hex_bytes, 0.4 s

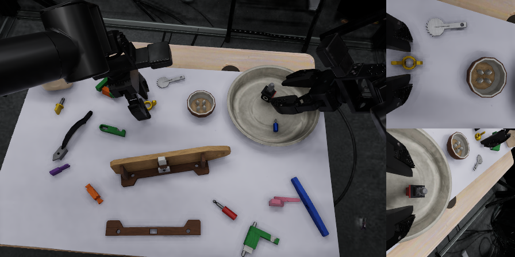R 217 678 406, -58 71 40, 58 1 82, 52. L -125 721 393, 23 97 2, 12 -1 -99, 41. Camera 759, 0 91 41, 100 0 0

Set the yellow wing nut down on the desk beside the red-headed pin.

80080080080080080061D7F380980D7FA7F57FA920
